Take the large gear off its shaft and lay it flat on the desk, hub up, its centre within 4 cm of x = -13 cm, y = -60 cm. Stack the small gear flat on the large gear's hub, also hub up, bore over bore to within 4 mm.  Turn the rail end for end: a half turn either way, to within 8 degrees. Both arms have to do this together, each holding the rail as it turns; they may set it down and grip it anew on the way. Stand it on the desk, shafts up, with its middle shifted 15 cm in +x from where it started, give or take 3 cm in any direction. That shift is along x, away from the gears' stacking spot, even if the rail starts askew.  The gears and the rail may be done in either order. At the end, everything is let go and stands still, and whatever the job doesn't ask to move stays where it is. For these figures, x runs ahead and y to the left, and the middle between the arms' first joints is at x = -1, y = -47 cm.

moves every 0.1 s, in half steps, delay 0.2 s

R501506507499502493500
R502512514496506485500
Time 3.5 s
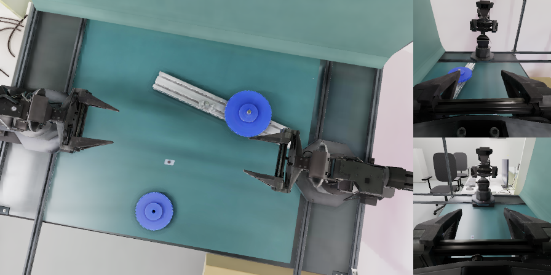C584 R522699259401498517517495598074 L442701277599504483483498401073

R505518525495510475500
R505518531491512469500
R506518537491514464500
R506518537489514463500
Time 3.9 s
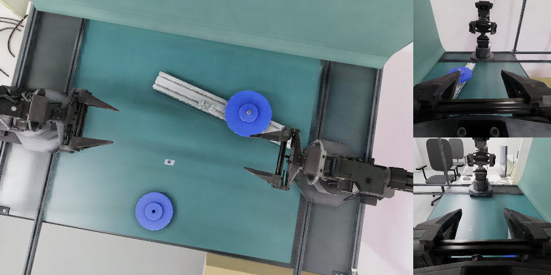C584 R523704262403511520520495598074 L442701277599504483483498401073

R505520538487514462500
R504522538487514462500
R505520538487514464500
R505520538487514464500
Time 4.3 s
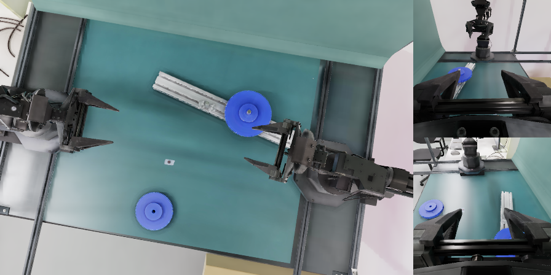C584 R525710268410536526527496596074 L442701277599504483483498401073

R505520538485516463500
R504520538485516463500
R504520538484514465500
R505520538484516465500
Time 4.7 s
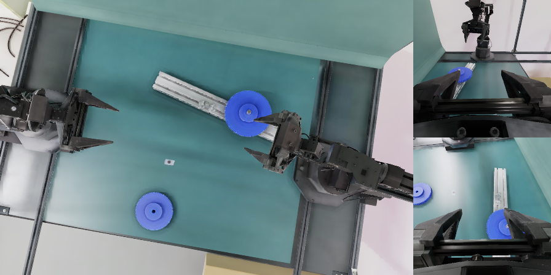C584 R527716274425559529534497594074 L442701277599504483483498401073

R505518540481516466500
R505520538481514466500
R505518540481516466500
R505518538483514467500
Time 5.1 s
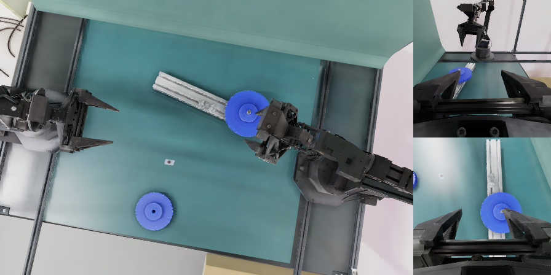C584 R529724281446580526542499591074 L442701277599504483483498401073

R505520536481514466500
R505522534480514468500
R505524531480514468500
R504526529480512468500
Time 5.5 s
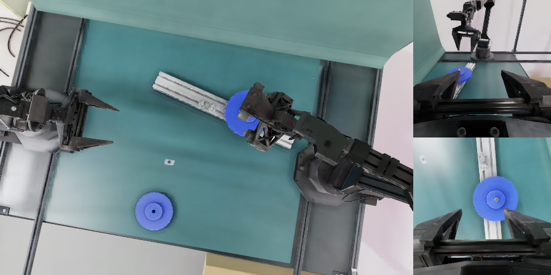C584 R530730286468593518549500587074 L442701277599504483483498401073

R501528525478510467500
R503532521478508467500
R501534516483506476500
R498532513491506487500
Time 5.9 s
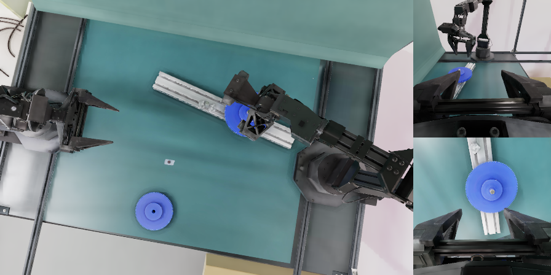C584 R532737290488599507553500585074 L442701277599504483483498401073

R497526510495504493500
R497518510497504496500
R496512507
R497510505
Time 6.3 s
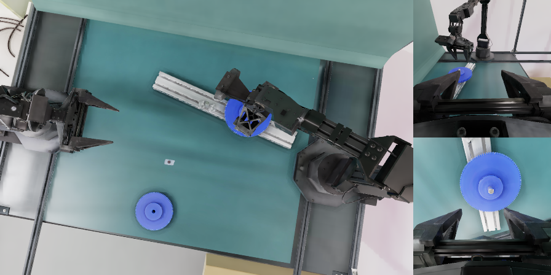C584 R532744291500600499555501584074 L442701277599504483483498401073

R498508504
R500510500
R502512501
R502512501
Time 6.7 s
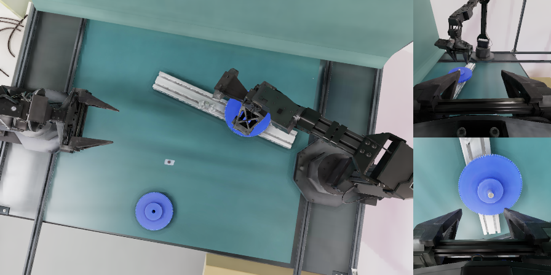C584 R532747292500600499555501583074 L442701277599504483483498401073

R502508501
hold
hold
R503496499
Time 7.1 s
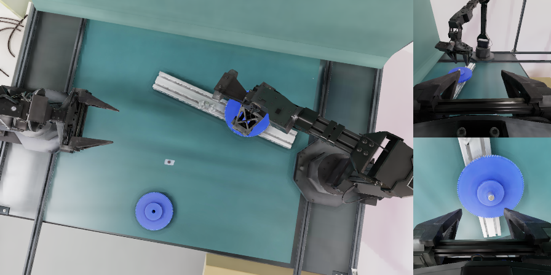C584 R531750292500600499555501583074 L442701277599504483483498401073

R503496499
R500494500
R502492501
R502494501
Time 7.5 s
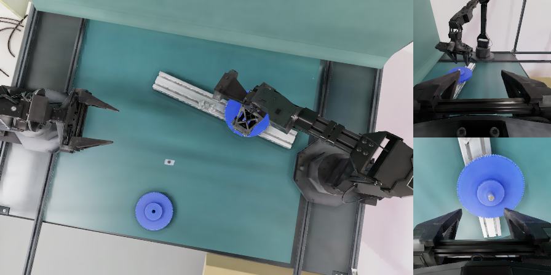C584 R532750292500600499555501583074 L442701277599504483483498401073

R500492500
R501492503
R502494501
R502494501
R500494500
R500492500
R502494501
R502492501
R500492500
R500492500
R502494501
R500494500
R502494501
R502494501
R500492500
R502492501
R500494500
R502492501
R502512510
R504532520
R506548528
R505550530
R504550520
R503548508
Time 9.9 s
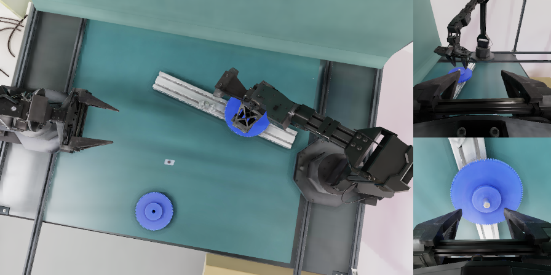C584 R532758296500600499556501583074 L442701277599504483483498401073

R502536501
R502526501
R502520501
R503518499
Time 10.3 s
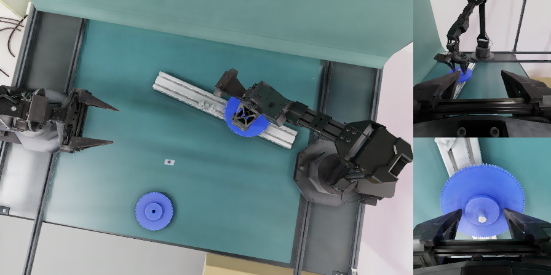C584 R532765297500600499556501583074 L442701277599504483483498401073

R502514501
R500512500
R500510500500498500460
R500512500500498500460
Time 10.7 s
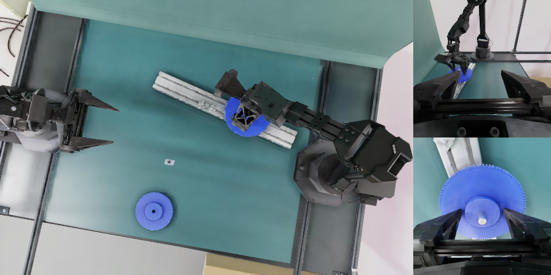C584 R532765297499600500556501583074 L442701277599504483483498401073

R504508497500498500460
R504508497501498498460
R503508499501498498460
R503508499501498498460
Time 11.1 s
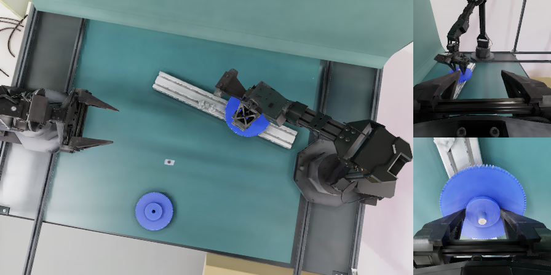C584 R532765297499600499557501582059 L442701277599504483483498401073

R501494503
R498484504
R499464502
R498444504
R495422506
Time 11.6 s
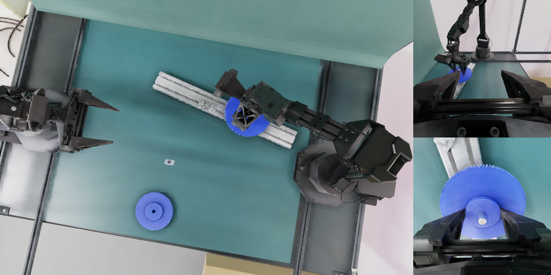C584 R532765297500600499557501582060 L442701277599504483483498401073

R493406505504498504490
R484404483505492507490
R473406460505484507490
R465432436505474507490
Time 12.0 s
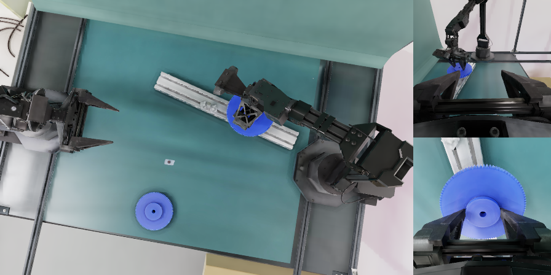C584 R533756296502600497556501583060 L442701277599504483483498401073

R458454423504470506490
R461472422504470506490
R473478446504482506490
R476478445504480506490
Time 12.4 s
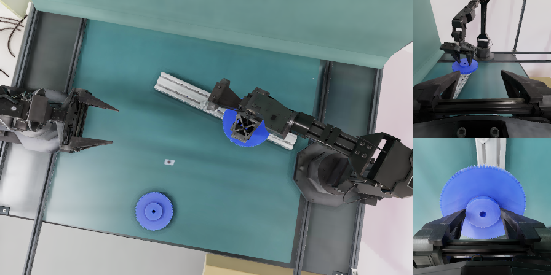C584 R528749285502600498544501590060 L442701277599504483483498401073

R476482437502478505490
R471482423502472505490
R478482442502480505490
R478484442502480505490
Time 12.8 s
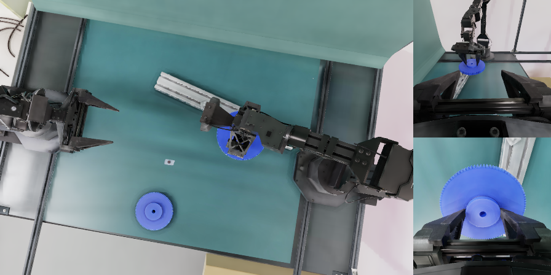C584 R524748275502600499531501595060 L442701277599504483483498401073

R476484437502478505490
R469484422502472505490
R476484441502480505490
R472484444500480504490
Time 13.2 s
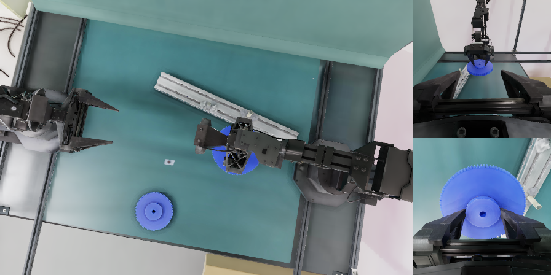C584 R521748264502600499518501598060 L442701277599504483483498401073

R465482440501480507490
R462482423501474507490
R469482442501480507490
R469488442500482504490
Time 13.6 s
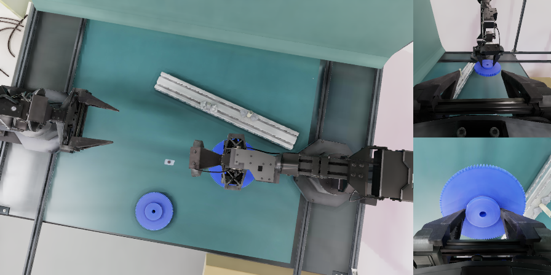C584 R517748251502600499502501600060 L442701277599504483483498401073

R464490437500482504490
R462494423499478506490
R467516428499478506490
R469538442499484506490
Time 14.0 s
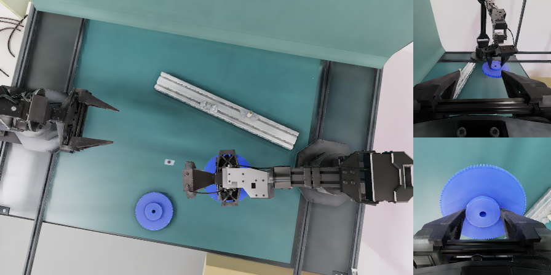C584 R513750241503600499491501600060 L442701277599504483483498401073

R473536460499490506490
R482538478499496506490
R490538488
R496540494
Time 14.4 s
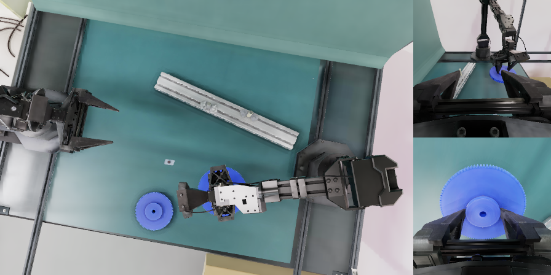C584 R510757234502600499483501599060 L442701277599504483483498401073

R497532496
R496520496
R496514496
R498510495
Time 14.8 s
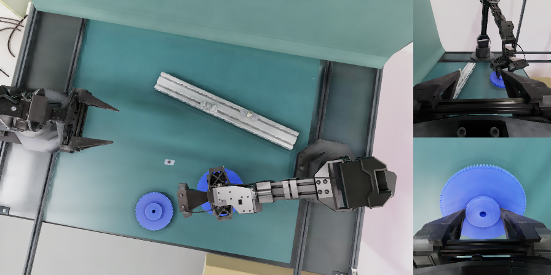C584 R509765233501600499483501599060 L442701277599504483483498401073

R497510496
R497508496
R498508495
R498506495
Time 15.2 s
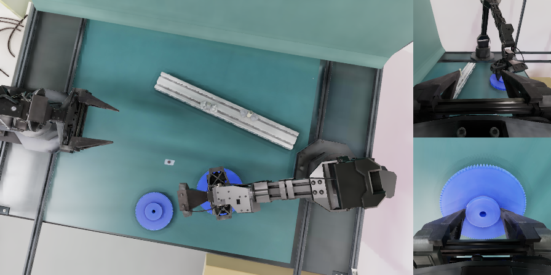C584 R509769233501600499483501599060 L442701277599504483483498401073

R498502495
R498496495
R498492495
R498492495
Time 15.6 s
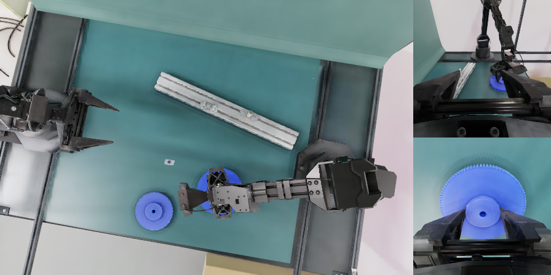C584 R509772233501600499483501599060 L442701277599504483483498401073

R498490495
R498490495
R498490495
R498490495
R498490495
R496490494
R498490495
R497490496
R497490496
R497490496
R497490496
R496488498
R497490496
R496490498
R496490498
R496490498
R496488498
R496490498
R499490497
R496488498
R496490498
R496490498
R496498498
R496504498
R497508496
R498510499
R501510498
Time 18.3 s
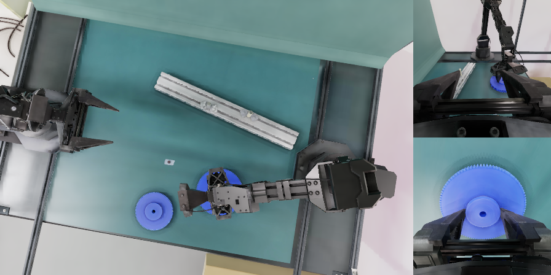C584 R509772233500600499483501599060 L442701277599504483483498401073

R501508498501500498490
R503504499
R503502499
R501500498500500500515
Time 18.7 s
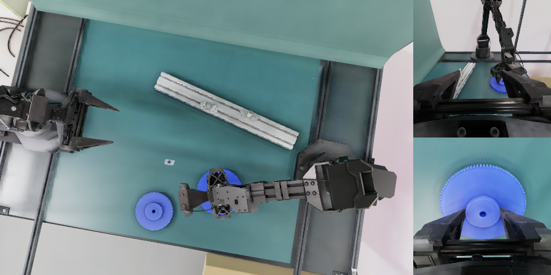C584 R509774233501600499484501599060 L442701277599504483483498401073

R501502498501498498515
R500500500500498500512
hold
hold
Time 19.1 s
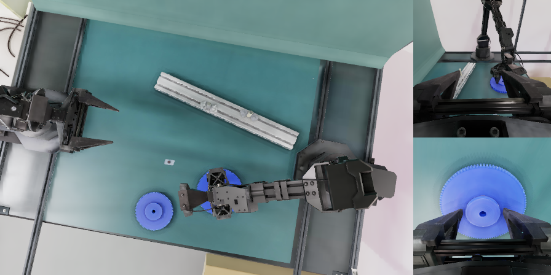C584 R509775233501600499483501599072 L442701277599504483483498401073

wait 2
R500482500
R499464502
R495430497
R486400497499500506500
R454386488499498511500
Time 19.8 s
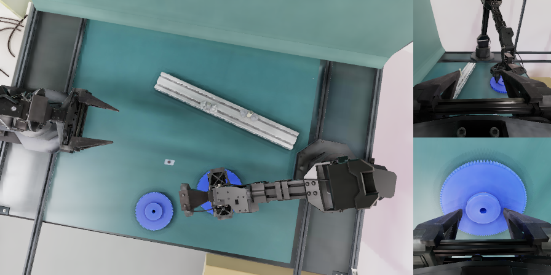C584 R510772233503600499483501599072 L442701277599504483483498401073

R432386484498498513500
R417416479498498513500
R414444475498498513500
R414470475500498509500
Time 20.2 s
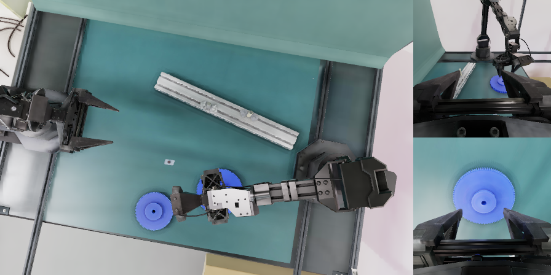C584 R503756231500600499483501598072 L442701277599504483483498401073

R412480474500496509500
R411486476500496509500
R411488476500498509500
R439488483498498508500
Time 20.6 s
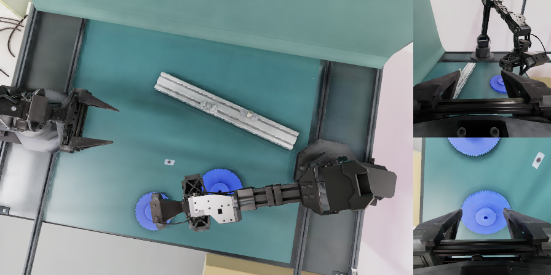C584 R489752227495600498481501598072 L442701277599504483483498401073

R439486483498498508500
R428486480500498509500
R416486476499498511500
R442484482498498508500
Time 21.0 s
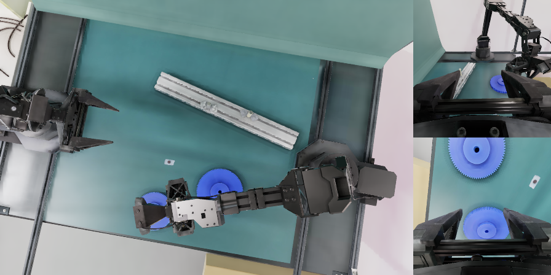C584 R478752224493600498481501598072 L442701277599504483483498401073

R439488483498498508500
R428490480499498511500
R420494476499498511500
R438510480499498511500
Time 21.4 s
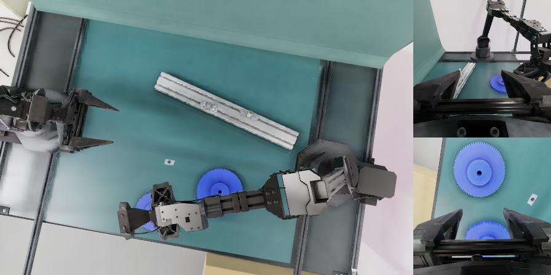C584 R467753221490599497480501598072 L442701277599504483483498401073

R457518488498500508500
R470522492499500506500
R471514495498500508500
R476502495498500508500
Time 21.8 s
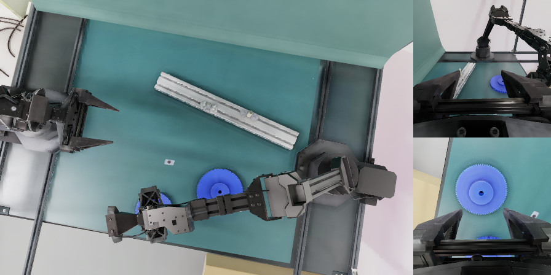C584 R459759219488599497479501598072 L442701277599504483483498401073

R482498496498500508500
R486496497499500506500
R490498497499500506500
R492498498
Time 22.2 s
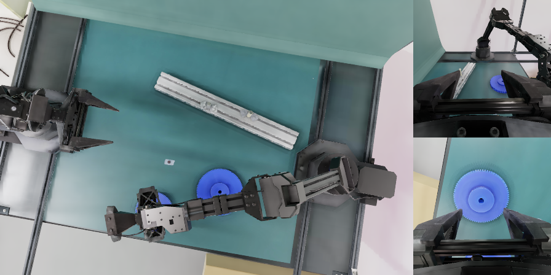C584 R456764218487599496479501598072 L442701277599504483483498401073

R495500497
R496502498
R498500499
R496494498
